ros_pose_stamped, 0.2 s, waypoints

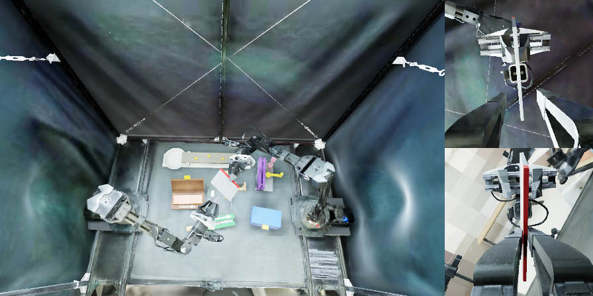R 101 -43 298, -84 54 6, 28 52 -80, 4. L 9 17 304, 84 -54 -7, 29 55 -78, 30. Camera -218 -1 1239, 44 -1 -90, 2 -100 2
right_pose: {position: {x: 0.1005, y: -0.0426, z: 0.2982}, orientation: {x: -0.471, y: -0.500, z: 0.130, w: 0.715}}
right_gripper: {position: 0.0038}
left_pose: {position: {x: 0.0089, y: 0.0175, z: 0.3036}, orientation: {x: -0.118, y: 0.721, z: -0.460, w: 0.504}}
left_gripper: {position: 0.0301}

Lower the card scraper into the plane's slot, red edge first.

right_pose: {position: {x: 0.1013, y: -0.0427, z: 0.3030}, orientation: {x: -0.467, y: -0.500, z: 0.124, w: 0.718}}
right_gripper: {position: 0.0000}
left_pose: {position: {x: 0.0089, y: 0.0185, z: 0.3086}, orientation: {x: -0.126, y: 0.720, z: -0.466, w: 0.499}}
left_gripper: {position: 0.0296}
